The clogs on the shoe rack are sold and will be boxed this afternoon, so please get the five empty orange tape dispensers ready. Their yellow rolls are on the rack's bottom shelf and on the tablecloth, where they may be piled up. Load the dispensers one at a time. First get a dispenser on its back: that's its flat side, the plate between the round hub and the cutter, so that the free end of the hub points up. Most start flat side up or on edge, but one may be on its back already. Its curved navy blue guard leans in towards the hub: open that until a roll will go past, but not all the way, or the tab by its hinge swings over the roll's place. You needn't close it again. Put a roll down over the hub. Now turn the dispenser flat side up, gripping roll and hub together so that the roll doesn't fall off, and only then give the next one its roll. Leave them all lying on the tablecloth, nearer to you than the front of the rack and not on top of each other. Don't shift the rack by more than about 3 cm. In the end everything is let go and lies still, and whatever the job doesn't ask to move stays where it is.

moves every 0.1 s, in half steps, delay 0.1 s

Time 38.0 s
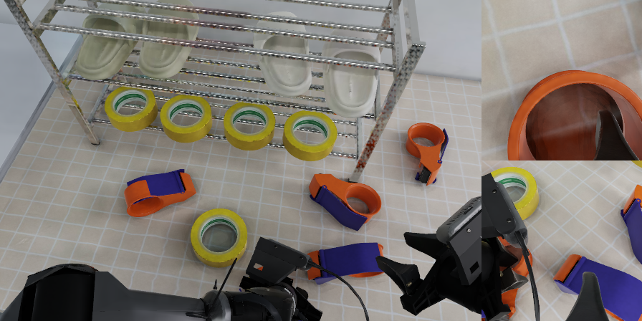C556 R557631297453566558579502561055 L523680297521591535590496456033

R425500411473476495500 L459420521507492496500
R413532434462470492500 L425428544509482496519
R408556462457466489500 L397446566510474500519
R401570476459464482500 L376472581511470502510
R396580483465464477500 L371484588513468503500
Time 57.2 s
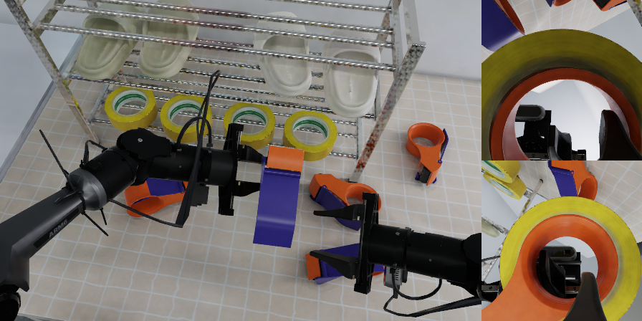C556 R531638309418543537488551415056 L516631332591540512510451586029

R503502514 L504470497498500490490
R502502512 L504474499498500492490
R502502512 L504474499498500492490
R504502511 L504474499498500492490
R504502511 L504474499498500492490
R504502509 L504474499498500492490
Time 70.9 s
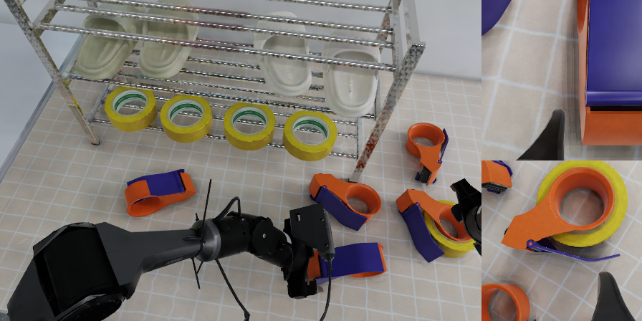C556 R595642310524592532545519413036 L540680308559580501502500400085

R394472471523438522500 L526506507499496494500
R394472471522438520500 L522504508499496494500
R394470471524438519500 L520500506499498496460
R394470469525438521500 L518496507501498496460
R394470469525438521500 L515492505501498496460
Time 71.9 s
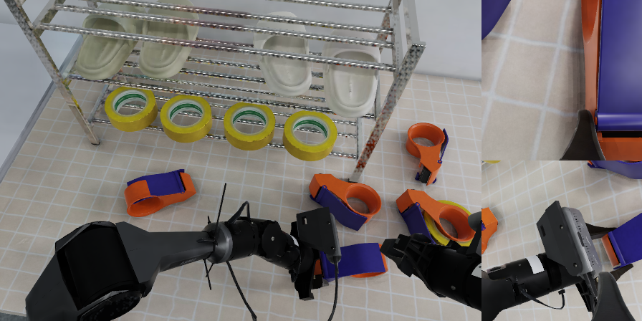C556 R557630297464576554580555475036 L543683308560580502502500400056

R471496490505484505500 L503414505496496489490
R478498492503488505500 L495386505493494487490
R487500495503492504500 L472366502481490477490
R493502495 L451358500470486472490
R495502497 L438360496460484465490
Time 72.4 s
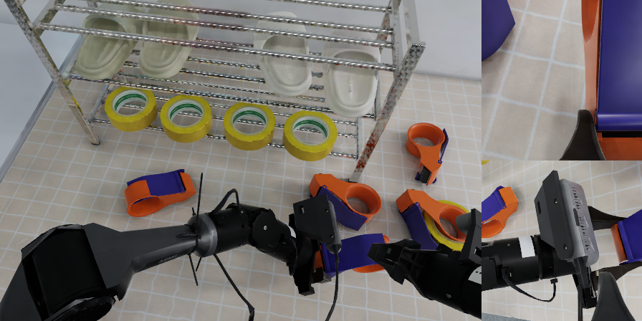C556 R553629296458574553580558483036 L539666307566575497506491401056

R497502496 L435366491455484460490
L447386489460488463490
R498502498 L459402488468490466490
L472424492476492474490
L480438492483496479490
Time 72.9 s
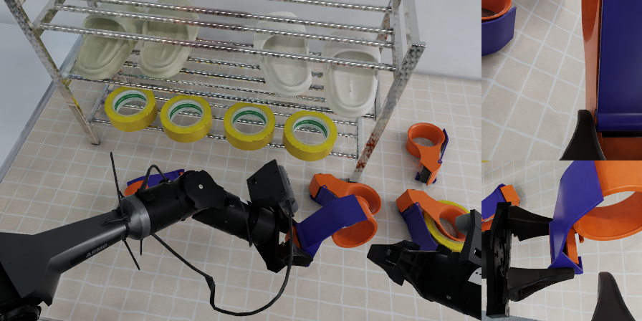C556 R553629296458574553580558483036 L528647307580558488512465407056

L487450495489496484490
L491458496491498486490
L495466497494498489490
L500470498496500491490
L502474498498500492490
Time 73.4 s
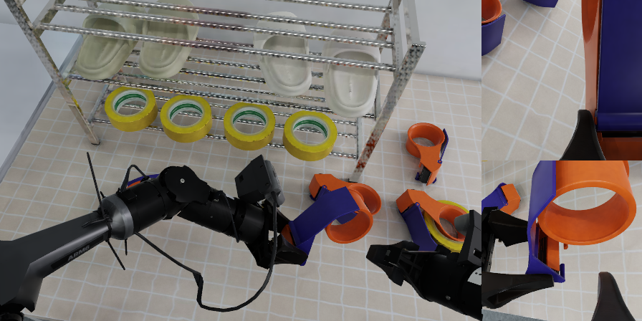C556 R553629296457574552580558484036 L526643306583554486511460409056

L502474498498500492490
L502474500498498492490
L502474500498498492490
L502476500498498492490
L502476500498498492490
L502476500500498492490
L502476502500500492490
L500476502500498492490
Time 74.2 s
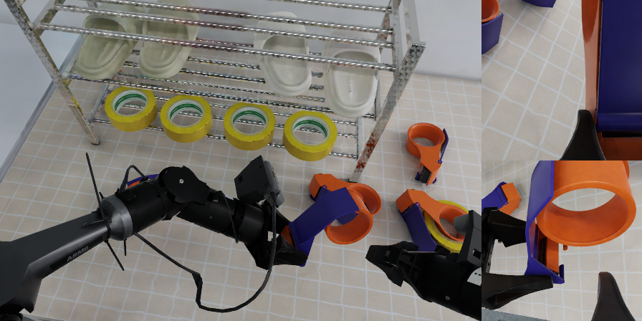C556 R553630296457574552580558484036 L526643306583554486511459409056

L502476502501498494490
L502476502499498494490
R497510513 L503476504499498494490
R493520526500502502500 L501476504499498494490
R489532545 L501476504501498494490
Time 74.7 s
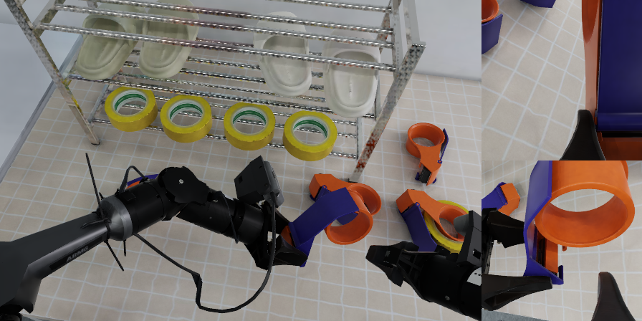C556 R553630296457573553580558484036 L526643306583554486511459410056

R484540561503502505500 L503476504500498492490
R484544561 L502476502501500494490
R485538554 L502476502501500494490
R485530544 L502476502501498494490
R487524535 L503476504501498494490
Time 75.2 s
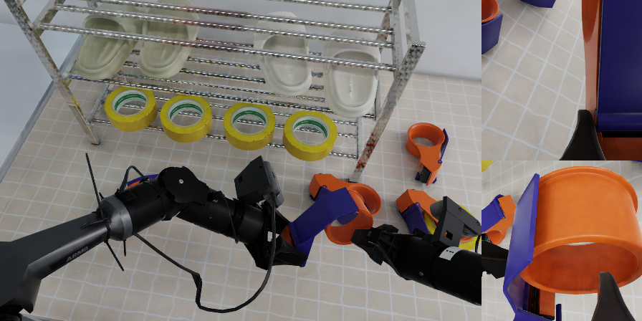C556 R550638307456572553578560483036 L526643306583554486511459409056

R489520527 L503476504501498494490
R490518522 L501476504501498494490
R493512516500500500464 L501476504501498494490
R494508509500500500464 L501476504501498494490
R495506507500500498480 L503476504501498494490
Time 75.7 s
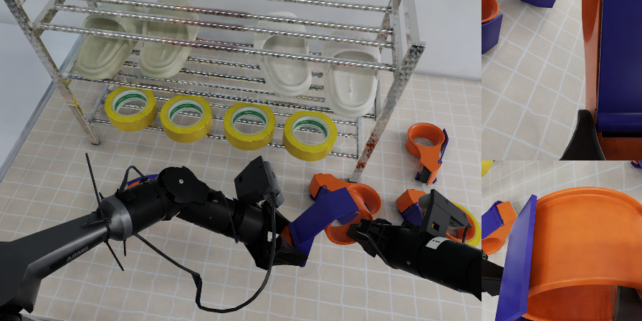C556 R549641310456572553578560483009 L526643306583553486511459409056

R497506507500500500492 L503476504501498494490
R497504507500502500493 L502478502501500494490
R497504507498502500493 L503480504501500494490
R497504507 L502480502501500494490
R497502507 L502480502501500494490
R497502507 L504480501501500494490
R497504507 L504480499501500494490
R498498509500502502493 L502486500499500496530
R496492511502502502493 L500492500500500498530
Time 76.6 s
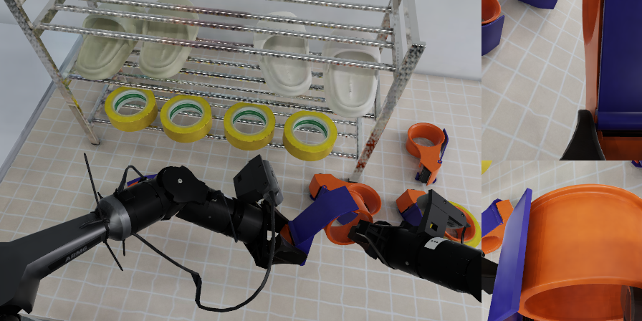C556 R549641310456572553578560484008 L526642306583553486511459410061

R496494511 L496490501500500498524
R498494511 L492488502500500498506
R500496510 L480482502
R504498509 L468478503
R507502507 L456472505
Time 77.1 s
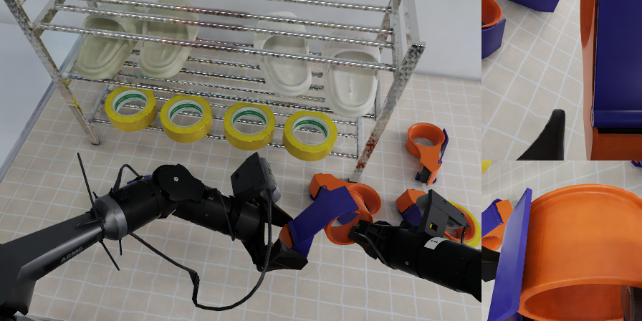C556 R549641310456572553578560484008 L524640306584552487511460409085

R513506503 L448470505
R503510505495506503493 L439496474500500520483
R492510510489508504493 L435524440504500538483
R470520512475516509493 L419546433511494551492
R454530514466522511493 L405556444520488557500
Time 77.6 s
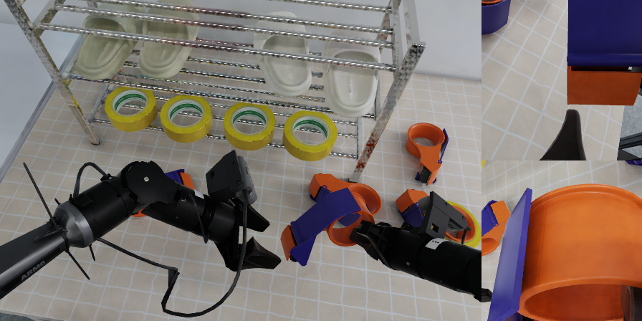C556 R549644310456575550577560477008 L511639300575565488516464408069

R439538511456530515493 L400556490531482553500
R431544510450534516493 L402552528541480549500
R427546511446536515493 L406550570547482548500
R426548509444534516493 L411548592549484547500
R426548505444534516493 L411538604548488545500
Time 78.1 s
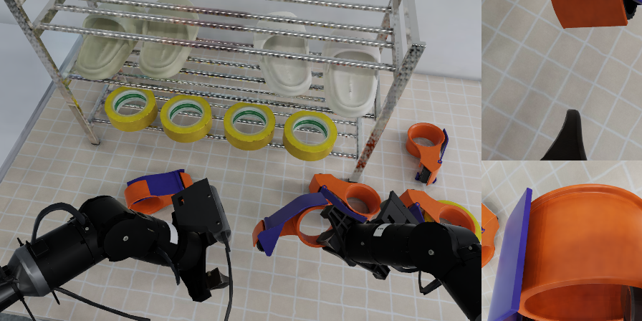C556 R535654311457585530562552441008 L491650304546588516533500405069

R423548504444534518493 L412528608550492545500
R421548502444534518493 L414516610550496545500
R419546502442534518493 L417508611550496545500
R423542502446532517493 L423496612550500545500
R427540501448530515493 L430486615552502542500
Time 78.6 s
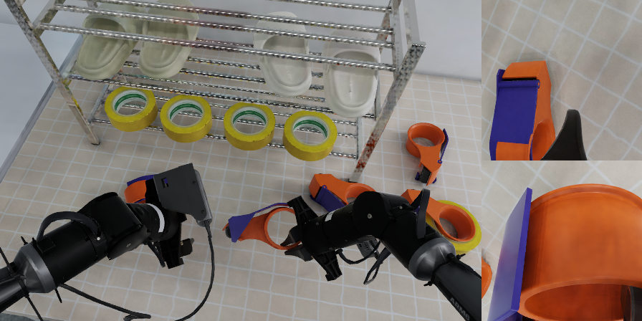C556 R521665312452587507539529413008 L473653325517586547527542413069

R434536499456526513493 L455480630550506537500
R442534498462522512493 L479478643549510531500
R453532500469516510493 L501488651542514524500
R460532502475514509493 L515496652534516517500
R469534500483508506493 L520506629525518511500
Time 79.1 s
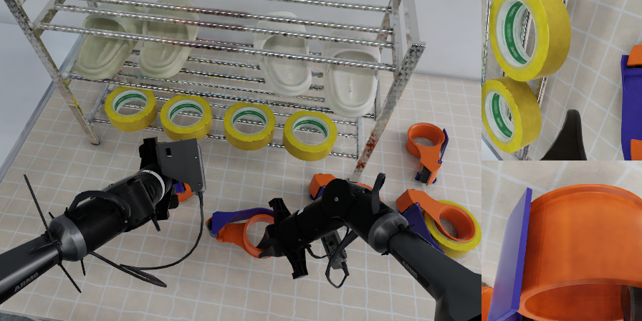C556 R511674313446584494524508403008 L467652353503570571508571430069

R477534497486506503493 L518512605518516509500
R481530496490504502493 L513512575513512505500
R485528499494504501493 L509510555509510502500
R487524499 L508506539506506501500
R489522498496502501493 L506504529504506499500
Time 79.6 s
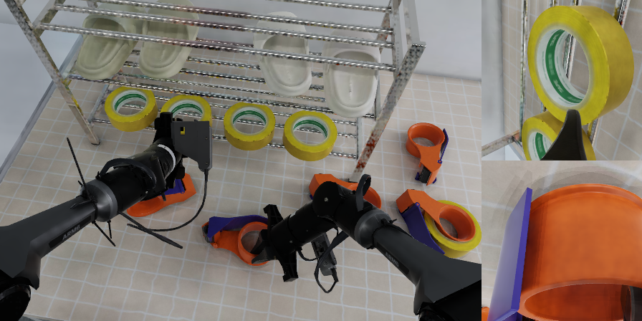C556 R509680312445583489521501402008 L469656368506565576498576435069

R491516498 L504500520
R491508496 L503498514
R493506497500500500528 L504496509
R493506497500500498528 L504496509
R493506497500500498519 L504496509
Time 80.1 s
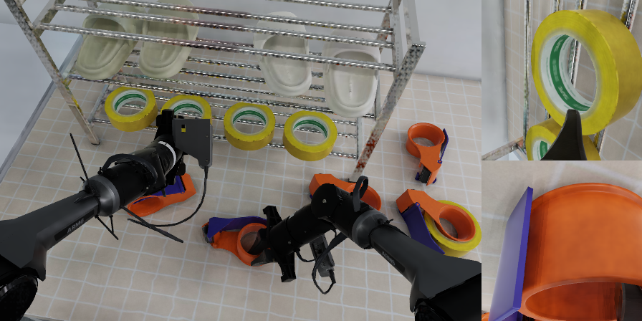C556 R509681312444582490520501402032 L470656370507565576497576435069

R495506495 L502498508
R500488498 L502498508
R503472504502498498500 L502498508
R510448508505496495500 L504498507
R515430511511492492500 L504498507
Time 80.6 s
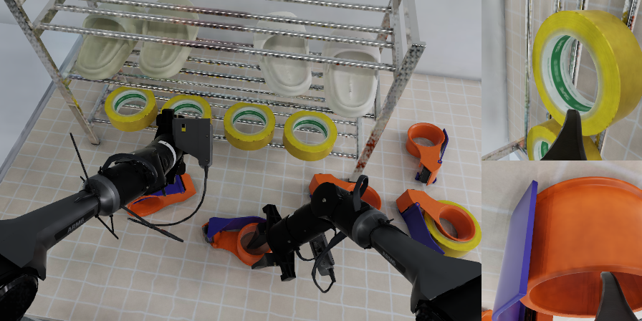C556 R509678313445583491521503402034 L470656370507565576496576435069

R512432520520488486514 L504498507
R510440529529486480514 L503498505
R504460530529488480506 L501496506
R499472523525490483500 L503496505
R495482517518492486500 L503496505
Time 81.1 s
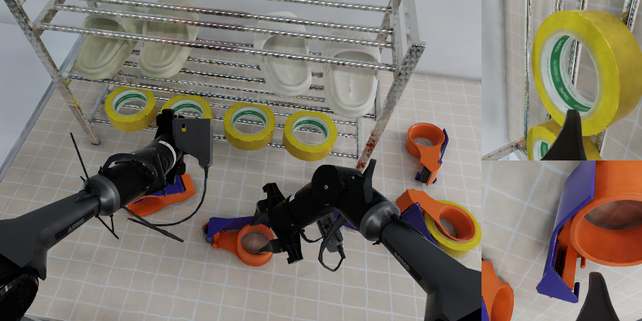C556 R511668319453588500529516406047 L470656370507565576496576435069

R495484515514494491500 L503496505
R494486511511496494500 L504496507
R496490509509498494500 L502496508
R495492507507500496500 L501498506
R495492505506500499500 L501500504
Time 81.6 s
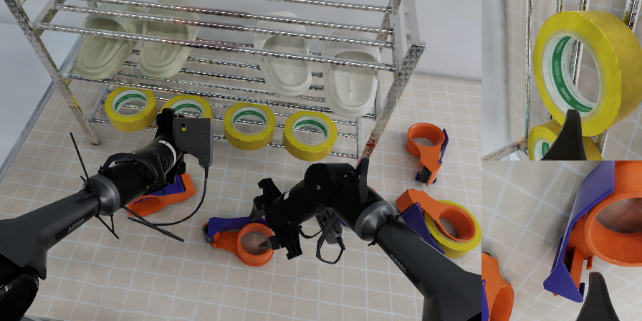C556 R511666320458591505535521408047 L470656370507564576496576436069

R495492505 L501500504
R495494505 L501500504
R495494505 L501500504
R495494505 L501500504
R495494505 L501500504
R495494505 L501500504
R495494503 L501500504
R496496503
R498496502
